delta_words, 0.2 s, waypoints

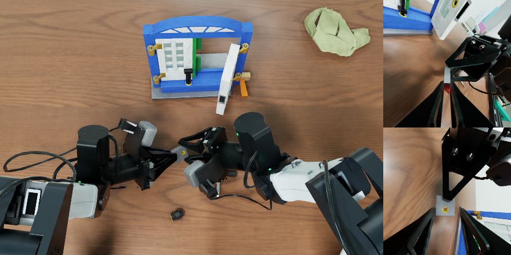R -10 835 251, -86 46 24, -26 -78 57, 45. L -47 833 236, 85 40 34, 52 -59 -61, 10. Camera 901, 0 94 34, 100 0 0

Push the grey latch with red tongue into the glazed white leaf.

R right 29 up 14 near 8 tipaway 0 open 1 L tipaway 0 close 10
